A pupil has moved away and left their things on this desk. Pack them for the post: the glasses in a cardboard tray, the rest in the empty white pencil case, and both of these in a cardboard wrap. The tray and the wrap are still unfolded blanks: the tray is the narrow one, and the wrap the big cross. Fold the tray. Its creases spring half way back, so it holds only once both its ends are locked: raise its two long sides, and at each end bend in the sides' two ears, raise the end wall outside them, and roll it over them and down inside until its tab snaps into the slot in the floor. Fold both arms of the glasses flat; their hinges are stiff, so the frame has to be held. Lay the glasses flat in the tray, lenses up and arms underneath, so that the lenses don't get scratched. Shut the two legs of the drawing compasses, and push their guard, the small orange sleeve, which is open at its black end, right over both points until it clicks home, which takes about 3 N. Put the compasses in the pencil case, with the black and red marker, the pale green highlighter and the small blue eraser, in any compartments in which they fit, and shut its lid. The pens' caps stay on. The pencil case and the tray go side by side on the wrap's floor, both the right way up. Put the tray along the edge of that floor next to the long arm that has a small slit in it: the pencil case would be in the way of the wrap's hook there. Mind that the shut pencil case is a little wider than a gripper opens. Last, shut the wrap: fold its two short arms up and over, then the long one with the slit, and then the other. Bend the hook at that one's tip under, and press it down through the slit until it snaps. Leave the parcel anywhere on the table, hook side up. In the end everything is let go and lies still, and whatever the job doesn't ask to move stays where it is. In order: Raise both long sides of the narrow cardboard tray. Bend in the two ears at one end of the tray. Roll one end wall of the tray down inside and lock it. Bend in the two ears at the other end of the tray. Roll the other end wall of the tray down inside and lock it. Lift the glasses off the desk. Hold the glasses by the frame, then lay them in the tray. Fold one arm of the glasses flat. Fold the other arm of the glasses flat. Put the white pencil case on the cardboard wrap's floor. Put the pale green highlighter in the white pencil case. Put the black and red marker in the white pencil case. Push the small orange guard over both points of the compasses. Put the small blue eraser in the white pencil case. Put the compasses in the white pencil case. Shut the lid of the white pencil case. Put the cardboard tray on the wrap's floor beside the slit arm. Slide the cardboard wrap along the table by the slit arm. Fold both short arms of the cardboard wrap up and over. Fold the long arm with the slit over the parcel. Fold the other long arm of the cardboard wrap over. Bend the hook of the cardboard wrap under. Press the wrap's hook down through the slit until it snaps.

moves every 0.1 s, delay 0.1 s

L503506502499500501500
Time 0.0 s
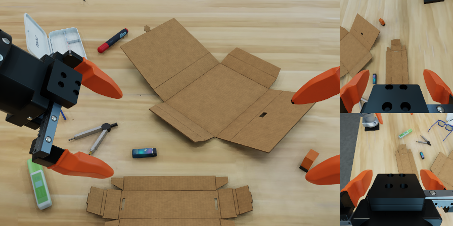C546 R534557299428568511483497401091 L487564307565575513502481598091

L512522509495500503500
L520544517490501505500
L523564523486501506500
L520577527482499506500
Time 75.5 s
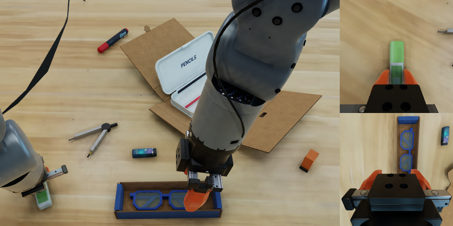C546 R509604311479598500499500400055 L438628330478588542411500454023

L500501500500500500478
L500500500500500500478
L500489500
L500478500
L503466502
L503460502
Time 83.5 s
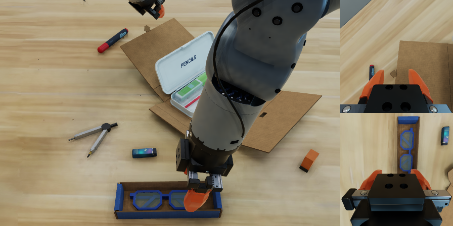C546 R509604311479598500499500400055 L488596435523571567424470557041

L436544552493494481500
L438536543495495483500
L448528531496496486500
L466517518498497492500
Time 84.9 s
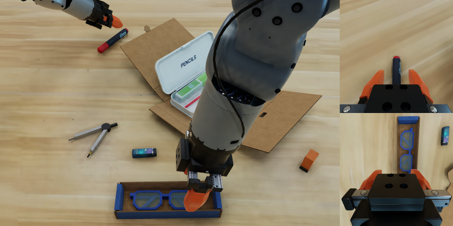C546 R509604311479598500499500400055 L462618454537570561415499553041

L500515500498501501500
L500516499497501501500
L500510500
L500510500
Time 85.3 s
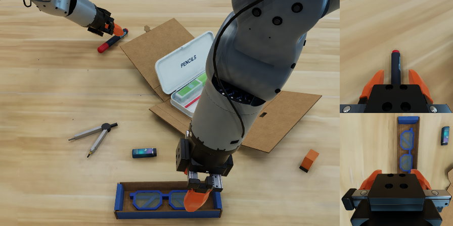C546 R509604311479598500499500400055 L462624454537572558416500554041

L500513501
L499513499
L499508499
L499505500
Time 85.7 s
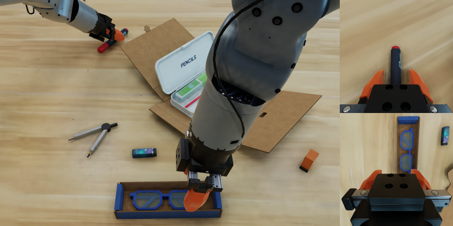C546 R509604311479598500499500400055 L462627454537572558416500554041

L499503500500500500460
L499503500500500500460
L499501500500500500474
L499500500500500500483
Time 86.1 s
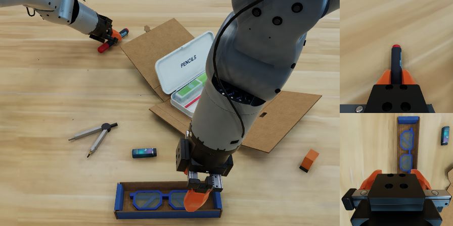C546 R509604311479598500499500400055 L462628454537572559416500554018

L499500500500500500483
L499500500500500500483
L499487500
L499474500
L513461494
L527458485
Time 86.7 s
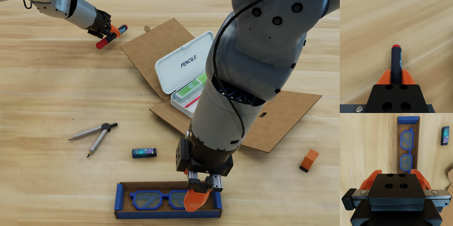C546 R509604311479598500499500400055 L462621453537572559415500553018

L537458477
L536458477
L534458478
L536457479
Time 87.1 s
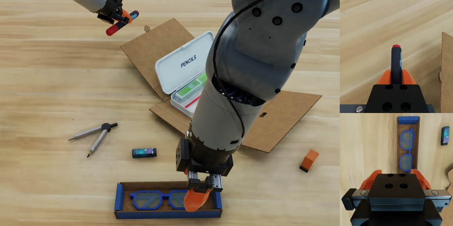C546 R509604311479598500499500400055 L475605444537573558415500553018

L523473487
L510489496
hold
L500498501
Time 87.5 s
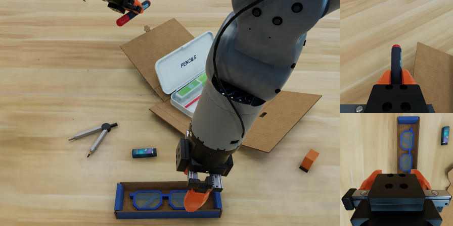C546 R509604311479598500499500400055 L481599440537572558416500554018

L500498501
L500498500
hold
hold
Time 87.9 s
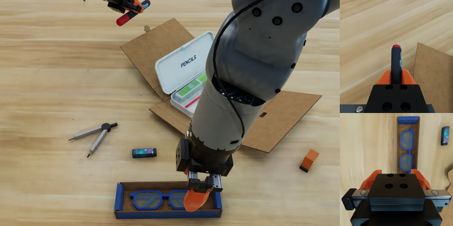C546 R509604311479598500499500400055 L481598440537572558416500554018

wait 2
L513500495501501501490
L546503479502505504490
L586507454504510508490
L609507433506514509490
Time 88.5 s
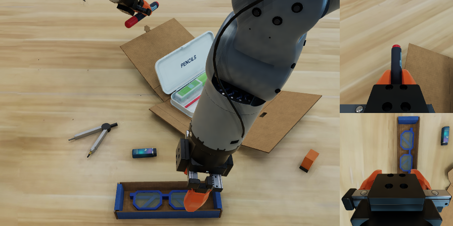C546 R509604311479598500499500400055 L497599433535572560419492558018

L608506421506515508490
L587503426506512507490
L555502448504508505490
L523501477502504502490
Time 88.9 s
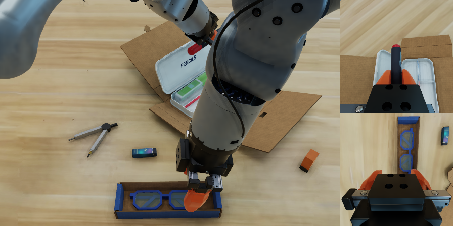C546 R509604311479598500499500400055 L529601408538571560430480568018

L504501496
hold
hold
hold
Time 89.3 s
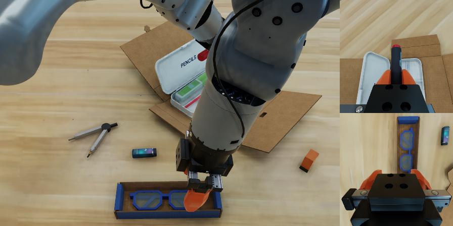C546 R509604311479598500499500400055 L533601405538570560431478569018

L500506499
L500512499
L499516499
L500515499
L500515499
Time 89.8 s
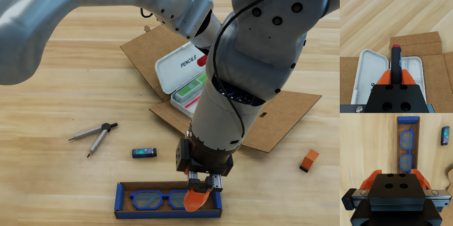C546 R509604311479598500499500400055 L533606405538570560431478569018

L500517499
L499515499
L499514499
L500515500
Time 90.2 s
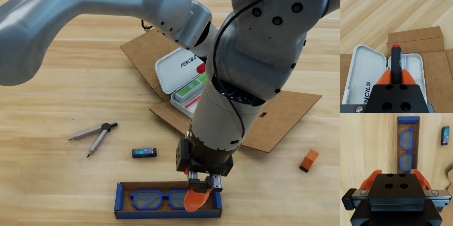C546 R509604311479598500499500400055 L533610405539570560431478569018

L499519499
L499519499
L499518499
L499517500
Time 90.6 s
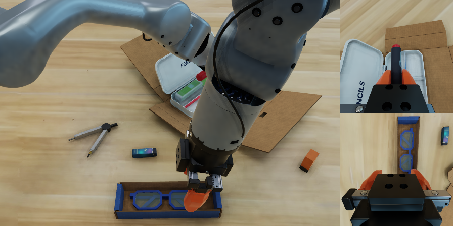C546 R509604311479598500499500400055 L533616404539570560431478569018

L499514500
L499514500
L499514500
L499515499
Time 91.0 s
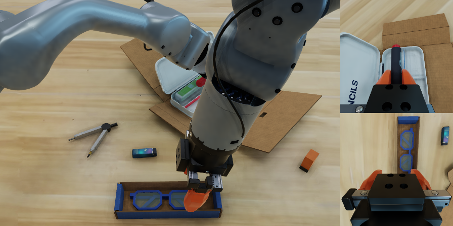C546 R509604311479598500499500400055 L533620404539570560431478569018

L499510500
L499507500
L499506500
L499505500499500500514
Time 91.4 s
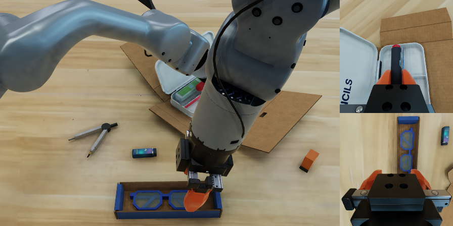C546 R509604311479598500499500400055 L533623404538570560431478569018

L499504500499500500508
L499502501500500500506
L499502500
L499503500
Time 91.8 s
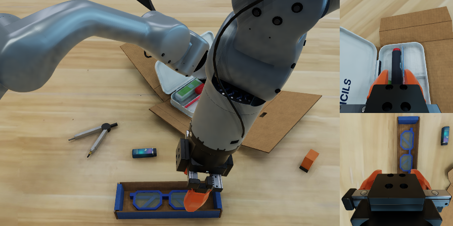C546 R509604311479598500499500400055 L533624404539570560431479569026

L499502500
L499494500
L500487500
L501477501500500499511
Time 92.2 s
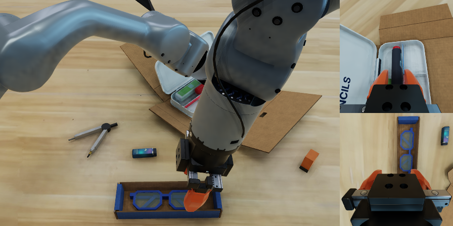C546 R509604311479598500499500400055 L532623404538571559431479570026

L501474501500500499511
L501483501501500499507
L501493501
hold
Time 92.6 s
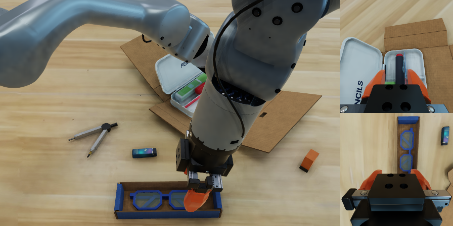C546 R509604311479598500499500400055 L533616404539570560431479570037

hold
hold
R501501501501499500500
R505501505501497499500
R510501510501496499500
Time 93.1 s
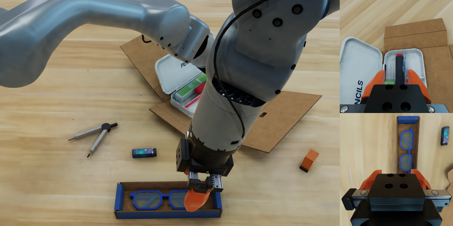C546 R510604312479598500502501400055 L533616404539570560431479570037

R515502516502494499500
R521503519503492498500
R525503522503491497500
R529504524503490497500
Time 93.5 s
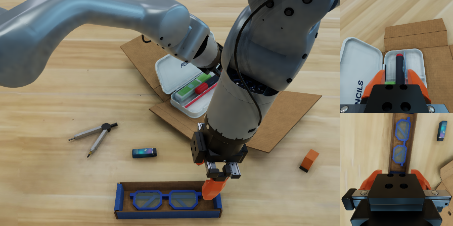C546 R517605319482598501515504401055 L533616404539570560431479570037

R534505524503489496500
R537504524503487496500
R539504523503487496500
R541505522503487496500
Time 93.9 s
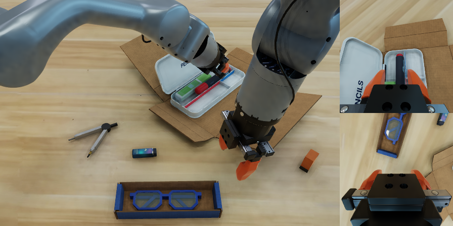C546 R532607328488599503535507407055 L533616404539570560431479570037

R541505520502486496500
R542504518501486495500
R542504515500487495500
R540504512500488496500
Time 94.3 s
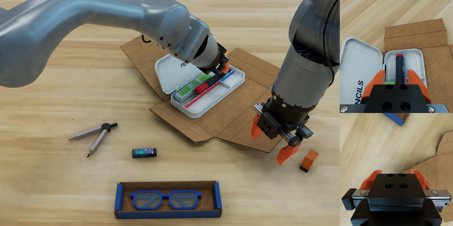C546 R548609335494600502556506417055 L533616404539570560431479570037

R538504510500488497500
R535503507500489497500
R532503505499490497500
R527502504499492498500
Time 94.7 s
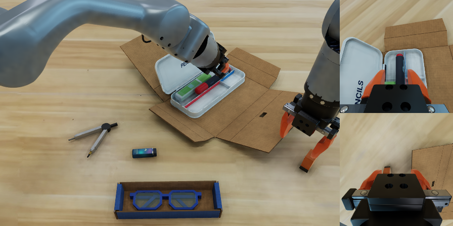C546 R561611337497600501569503428055 L533616404539570560431479570037

R522502503499494498500
R516501502500495499500
R510501500
R504500500
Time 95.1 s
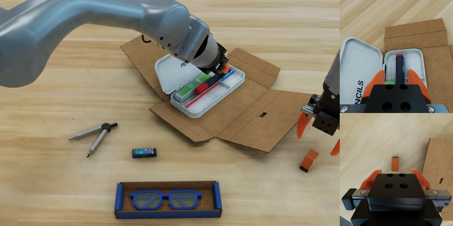C546 R569612338499600500575501434055 L533616404539570560431479570037

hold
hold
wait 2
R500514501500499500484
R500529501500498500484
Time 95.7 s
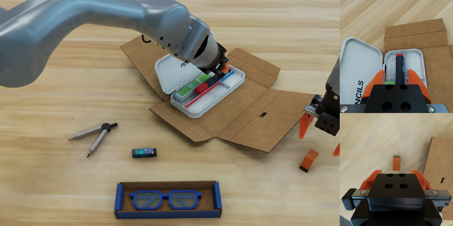C546 R569613339499600502576502435048 L533616404539570560431479570037

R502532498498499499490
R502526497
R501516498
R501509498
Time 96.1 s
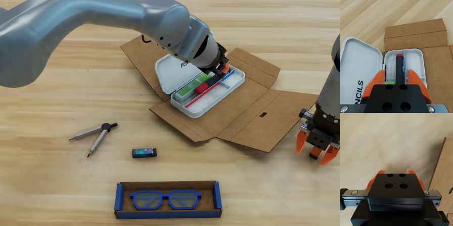C546 R570624338499600500576500436039 L533616404539570560431479570037

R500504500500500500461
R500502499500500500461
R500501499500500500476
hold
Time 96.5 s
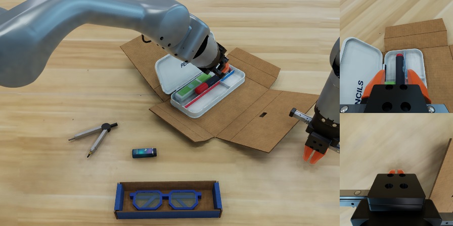C546 R570625338499600500576501436000 L533616404539570560431479570037

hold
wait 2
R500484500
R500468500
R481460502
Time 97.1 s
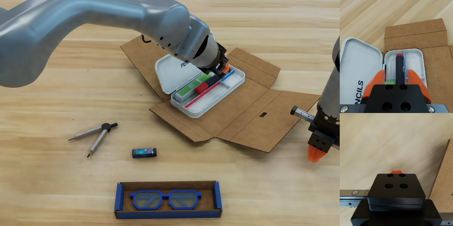C546 R570618338500600499576500436000 L533616404539570560431479570037

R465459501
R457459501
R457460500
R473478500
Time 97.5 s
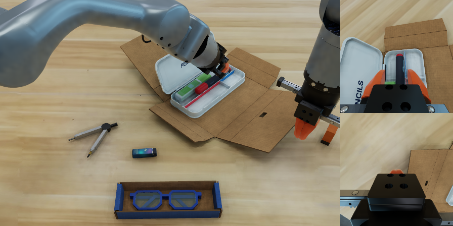C546 R555601338500600500576500435000 L533616404539570560431479570037

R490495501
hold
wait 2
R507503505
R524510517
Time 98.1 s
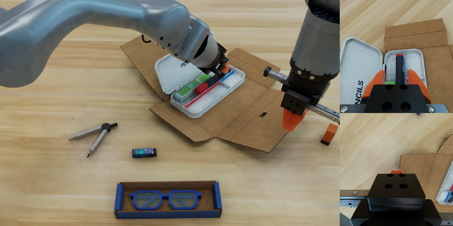C546 R553600338499600500577501436000 L533616404539570560431479570037

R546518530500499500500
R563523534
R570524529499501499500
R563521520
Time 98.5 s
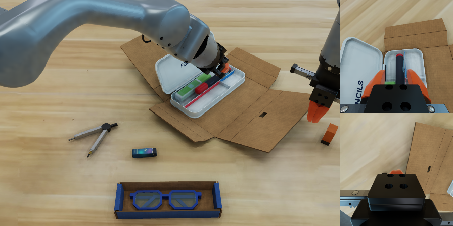C546 R575608351500600501579501439000 L533616404539570560431479570037

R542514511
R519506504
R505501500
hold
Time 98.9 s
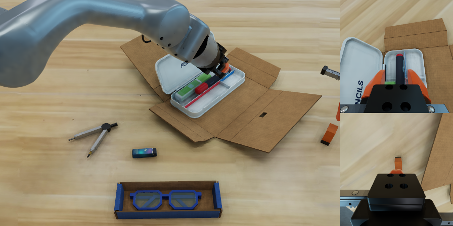C546 R586612353500600500578500437000 L533616404539570560431479570037

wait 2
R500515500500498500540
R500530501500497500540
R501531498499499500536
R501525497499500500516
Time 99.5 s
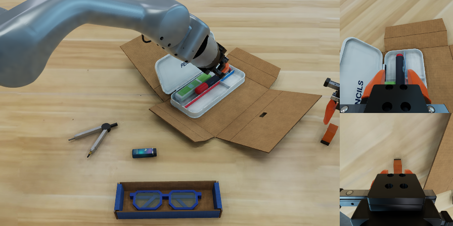C546 R586619354500600501579501439036 L533616404539570560431479570037

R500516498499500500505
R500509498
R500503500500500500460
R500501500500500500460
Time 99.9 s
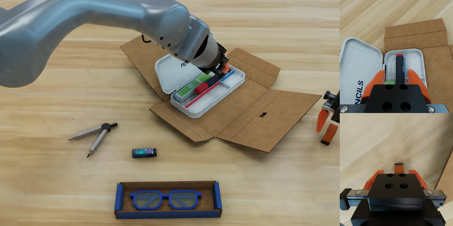C546 R586624353500600500579500439039 L533616404539570560431479570037

R500501500500500500467
R500501500500500500484
R500501500500500500484
R500500500500500500484
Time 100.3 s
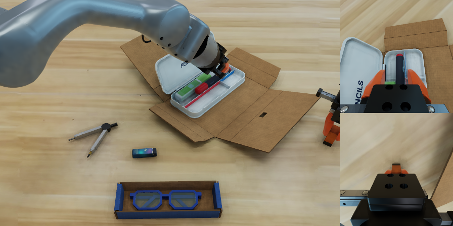C546 R586624353500600500579500439017 L533616404539570560431479570037

R500484500
R500469500
R484459494
R470458484
R463457480
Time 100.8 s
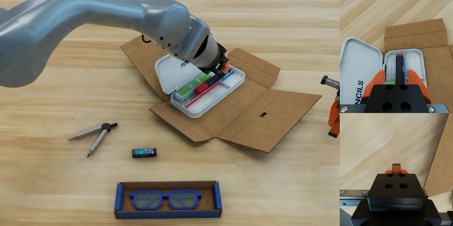C546 R583613350500600499579499438017 L533616404539570560431479570037

R463457480
R477474489
R491492498
hold
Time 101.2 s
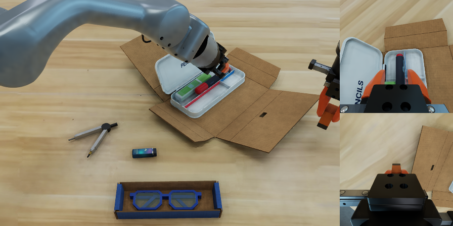C546 R572600344500600500579500439017 L533616404539570560431479570037

hold
L498500499499501501500
L493501495498504502500
L485500490497507502500
L475500485495510502500
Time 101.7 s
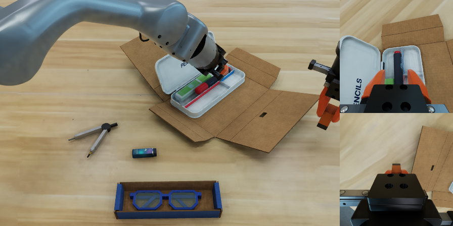C546 R571600344500600500579500439017 L530617401541573555437479574037

L469499478494513502500
L463498472494514502500
L460497464494515501500
L458495456494516499500
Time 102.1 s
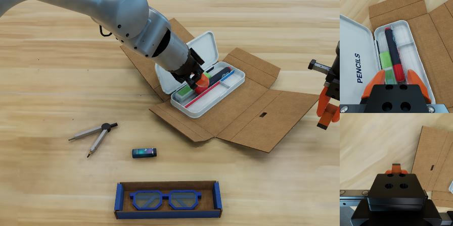C546 R571600344500600500579500439017 L517617388549578538456485588037

L457493451494517497500
L458492448494516496500
L461491447495514495500
L466490447496513494500
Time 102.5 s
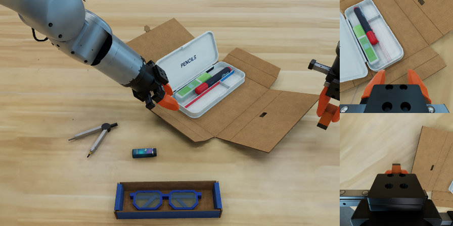C546 R571600344500600500579500439017 L501615366561578517479495598037

L470490452497511494500
L476491460498508494500
L482493469499506495500
L489496482500503497500
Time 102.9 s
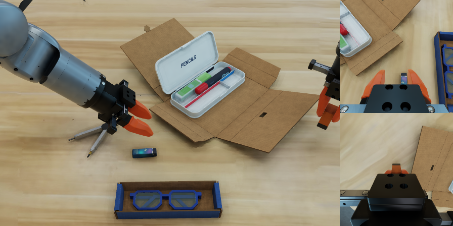C546 R571600344500600500579500439017 L491611348569573505493500600037

L495498495
L499499500
hold
hold
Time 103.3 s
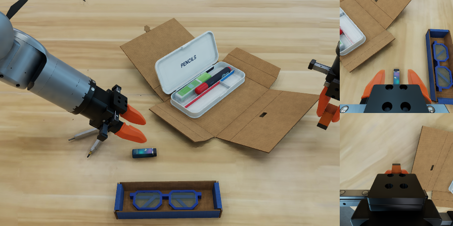C546 R571600344500600500579500439017 L490611346569572505494499600037

hold
L500505500
L500511500
L499516499
L499517499
L499515499
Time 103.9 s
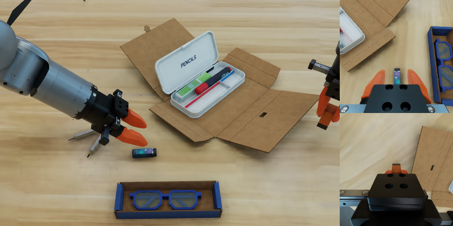C546 R571600344500600500579500439017 L490615347570572505494499600037

L499515499
L499515500
L499517499
L499517499
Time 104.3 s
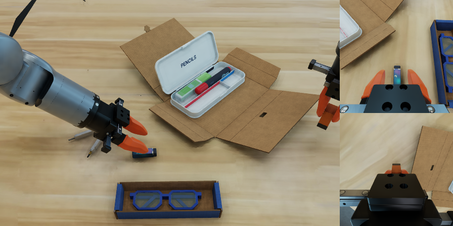C546 R571600344500600500579500439017 L490621347570571506494499600037

L499515499
L499513499
L499513499
L499511499
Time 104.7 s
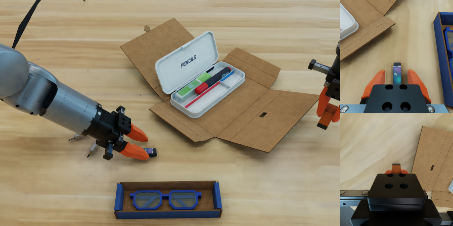C546 R571600344500600500579500439017 L490626347570572505494499600037

L499508499
L499505500499501500463
L499503500499501500463
L499501501500500500477
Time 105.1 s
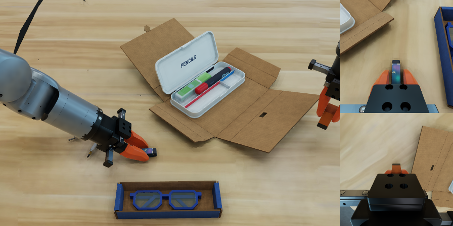C546 R571600344500600500579500439017 L490628346570572504494500600014

L500501500500499501487
L500501500500500501487
L500501499500500500487
L500491499
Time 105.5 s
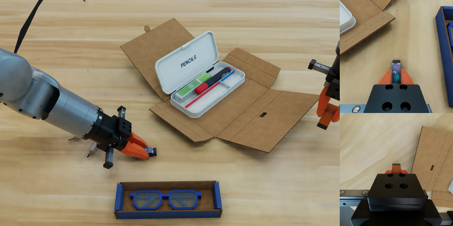C546 R571600344500600500579500439017 L490628347569572505494499600014

L499481499
L512467514
L523462526
L529459530
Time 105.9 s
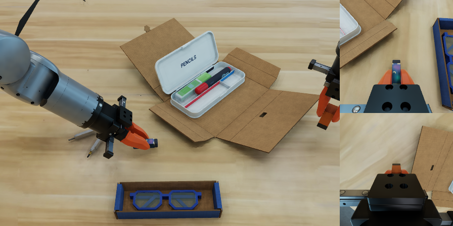C546 R571600344500600500579500439017 L494618351569572504493501600014

L528460529
L528461529
L528462529
L517477517
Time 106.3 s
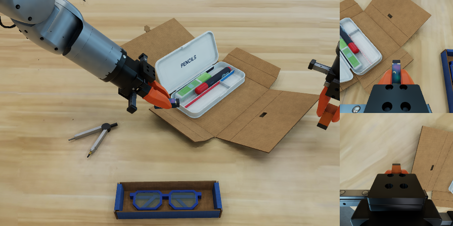C546 R571600344500600500579500439017 L504603361569572504494500600014

L506493505
hold
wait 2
L504502503499499501490
L510506514499496502490
